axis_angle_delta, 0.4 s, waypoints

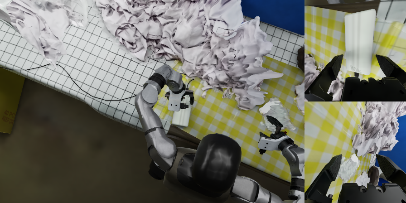R 270 -205 111, 54 56 -63, 65 20 73, 82. L 244 136 39, -19 -37 -91, -21 92 -33, 82. Camera -27 161 1154, 20 8 -98, 39 -92 0

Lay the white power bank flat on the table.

right position: -0.1 0.0 -0.1; gripper: 8.2
left position: 0.1 0.3 5.0; rotation: -0.91 0.41 0.02 1.1
